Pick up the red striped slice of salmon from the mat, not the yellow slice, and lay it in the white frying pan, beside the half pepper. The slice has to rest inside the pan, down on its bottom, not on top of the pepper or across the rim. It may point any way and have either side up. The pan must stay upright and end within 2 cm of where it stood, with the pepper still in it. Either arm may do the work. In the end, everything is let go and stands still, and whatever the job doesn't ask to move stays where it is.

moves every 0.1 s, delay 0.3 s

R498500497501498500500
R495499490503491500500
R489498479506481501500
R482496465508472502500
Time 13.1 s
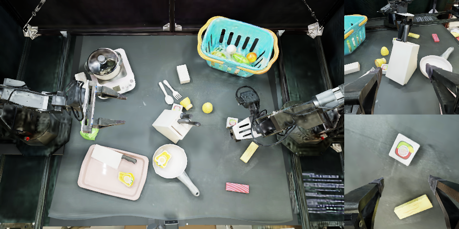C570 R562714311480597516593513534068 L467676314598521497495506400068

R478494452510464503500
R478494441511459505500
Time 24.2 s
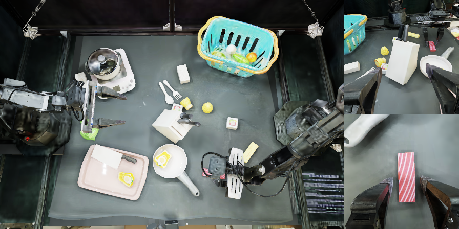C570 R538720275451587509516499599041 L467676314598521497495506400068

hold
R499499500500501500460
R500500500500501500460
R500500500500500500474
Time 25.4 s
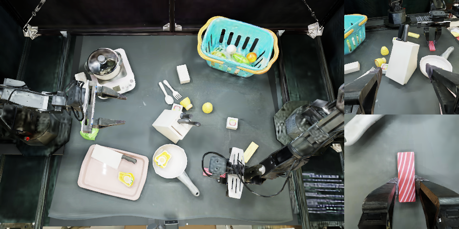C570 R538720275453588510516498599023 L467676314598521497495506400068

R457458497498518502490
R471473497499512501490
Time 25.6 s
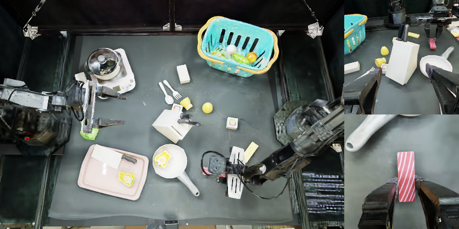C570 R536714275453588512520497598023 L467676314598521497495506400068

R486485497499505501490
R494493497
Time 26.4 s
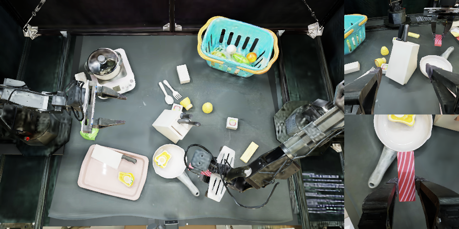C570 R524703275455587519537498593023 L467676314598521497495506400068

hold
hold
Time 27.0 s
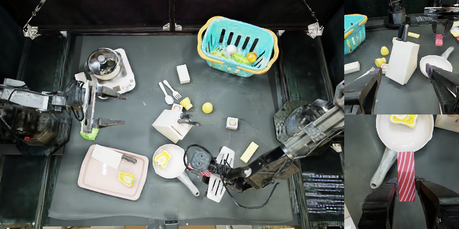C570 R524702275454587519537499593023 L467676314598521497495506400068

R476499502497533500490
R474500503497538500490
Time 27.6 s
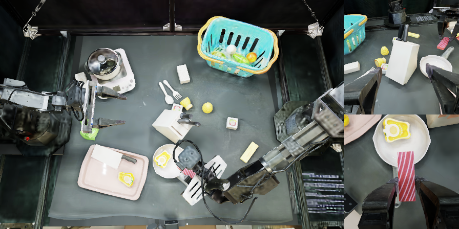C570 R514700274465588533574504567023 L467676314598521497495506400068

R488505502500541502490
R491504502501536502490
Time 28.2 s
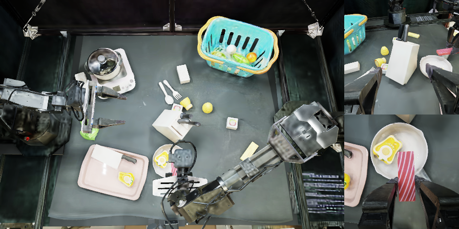C570 R505703273493588548600510498023 L467676314598521497495506400068

R501498502500503500490
R501498502
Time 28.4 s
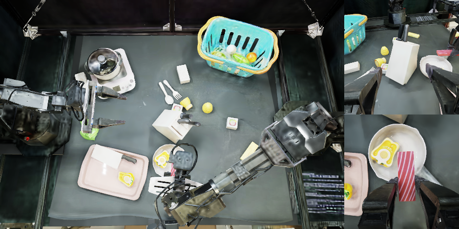C570 R505704273498587549598510485023 L467676314598521497495506400068

R501498502
R501498503
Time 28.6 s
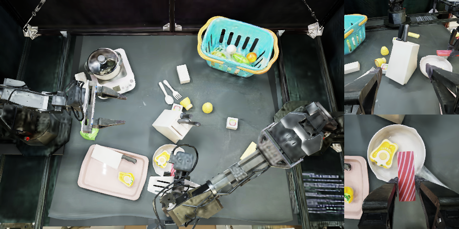C570 R505704273500587550598511482023 L467676314598521497495506400068

R501498502
R501498502
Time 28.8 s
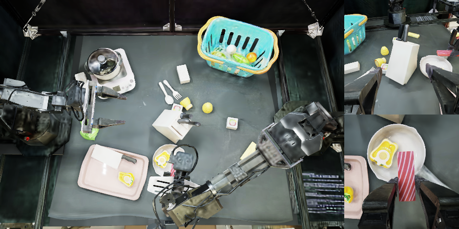C570 R505704273500587549598511481023 L467676314598521497495506400068

R501498501
R501498501
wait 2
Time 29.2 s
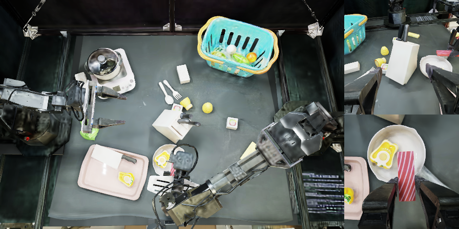C570 R505704273501587549598510481023 L467676314598521497495506400068

hold
R500498500
R500498501
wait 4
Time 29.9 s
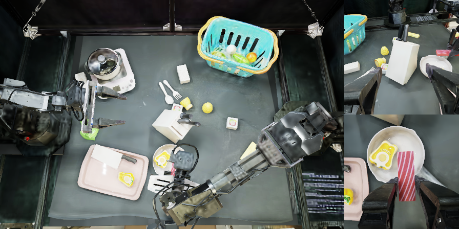C570 R505704273501587550598510480023 L467676314598521497495506400068

R500504504500503501490
R502508508500506500490
R501508508500506500490
R501509510500506500490
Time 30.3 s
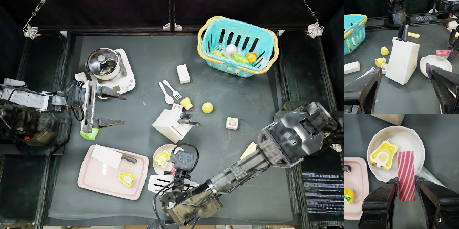C570 R505704273501587549597511480023 L467676314598521497495506400068

R502512510501506500490
R503511508501505500490
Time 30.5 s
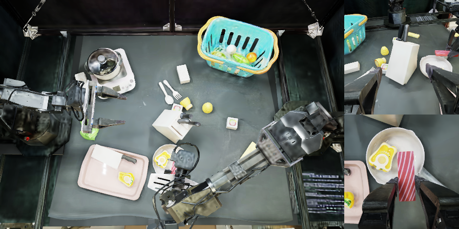C570 R505705275502587549596511476023 L467676314598521497495506400068

R503513508500505499490
R502514510500507499490
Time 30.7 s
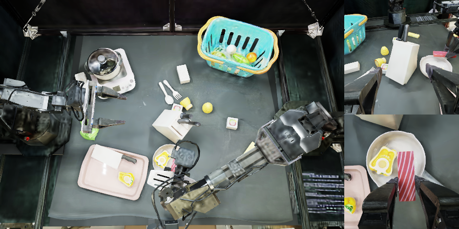C570 R505706276503587549595512473023 L467676314598521497495506400068

R502512509500506499490
R503515508501504499490
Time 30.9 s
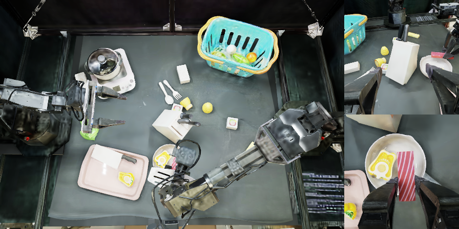C570 R506707278504587549594513470023 L467676314598521497495506400068

R503520507
R503518504
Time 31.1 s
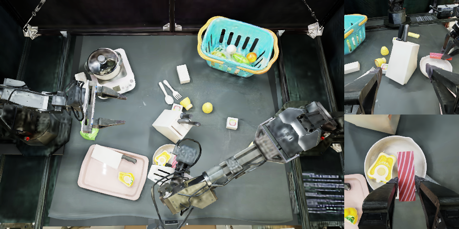C570 R506708279506587549593513466023 L467676314598521497495506400068

R502518503
R502520502
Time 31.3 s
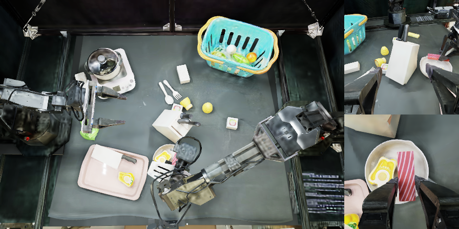C570 R506709281506587548592514463023 L467676314598521497495506400068

R501520503
R501519503
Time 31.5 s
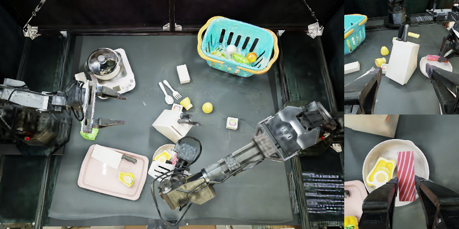C570 R506711281506587548592514463023 L467676314598521497495506400068

R501516504
R501514503
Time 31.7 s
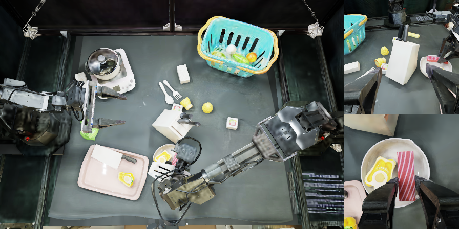C570 R506713281506587548592514463023 L467676314598521497495506400068

R501512503
R502511502
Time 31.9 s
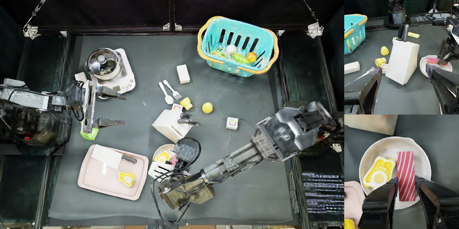C570 R505714281506587548592514463023 L467676314598521497495506400068

R502511502
R502510502
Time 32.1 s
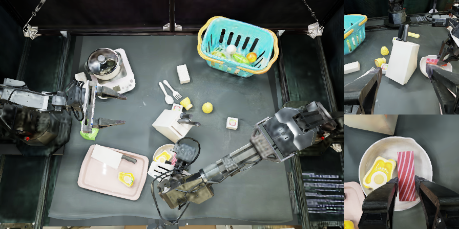C570 R505715281506587548592514463023 L467676314598521497495506400068

R502510502
R502507501
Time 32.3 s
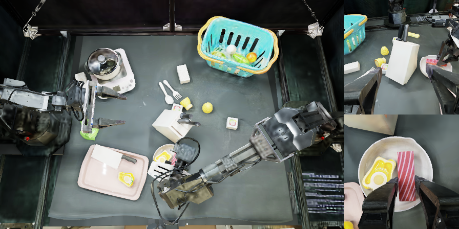C570 R505715281506587548592514463023 L467676314598521497495506400068

R501504501500500499514
R501502501500500500509
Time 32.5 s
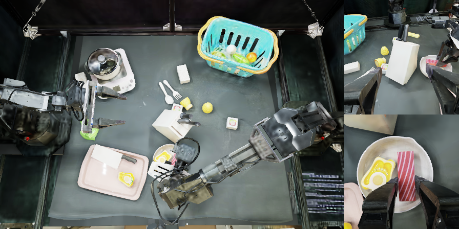C570 R505716282507587549592513463023 L467676314598521497495506400068

R500501501500500500506
hold
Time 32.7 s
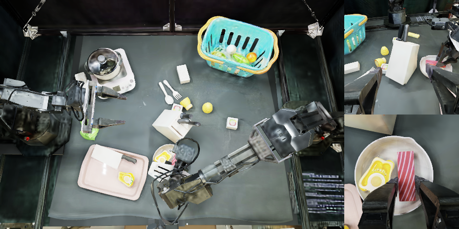C570 R505717282507587549592513464023 L467676314598521497495506400068

hold
hold
